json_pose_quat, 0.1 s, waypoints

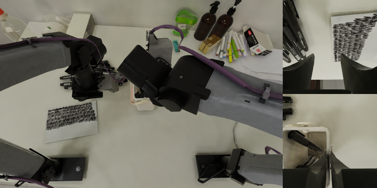R 262 -52 157, 68 -3 -73, 1 -100 5, 5. L 270 230 67, -7 13 -99, -99 -11 5, 47. Camera 53 0 564, 39 -1 -92, -2 -100 1
{"right": {"position": [0.262, -0.052, 0.157], "rotation": [0.020, 0.931, 0.014, 0.364], "gripper": 0.005}, "left": {"position": [0.270, 0.230, 0.067], "rotation": [0.025, -0.743, 0.665, 0.067], "gripper": 0.047}}

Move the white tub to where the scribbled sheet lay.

{"right": {"position": [0.236, -0.038, 0.170], "rotation": [-0.007, 0.925, 0.038, 0.377], "gripper": 0.000}, "left": {"position": [0.291, 0.209, 0.075], "rotation": [0.042, -0.743, 0.666, 0.051], "gripper": 0.046}}
